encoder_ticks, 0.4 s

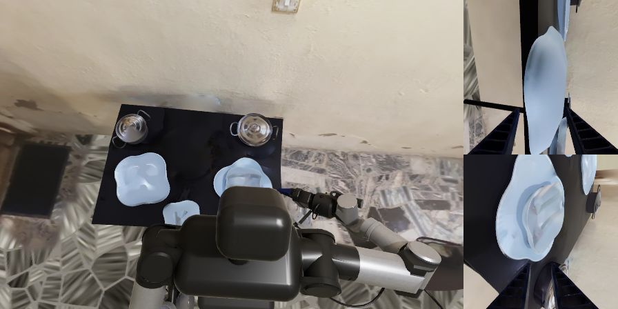R joints 16 -87 24 -123 -149 24 67, 240 -182 127, 26 79 -56, 18 53 83, 26. L joints 52 19 -31 -75 26 -68 12, 51 249 11, 96 13 -24, 24 3 97, 57. Camera 35 13 1234, 31 2 -95, 5 -100 -1
2228,1061,2323,654,348,2325,2812,26,2640,2263,1700,1191,2340,1277,2187,57

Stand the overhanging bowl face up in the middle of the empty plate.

2228,1061,2323,654,348,2325,2812,26,2640,2263,1700,1191,2340,1276,2187,0
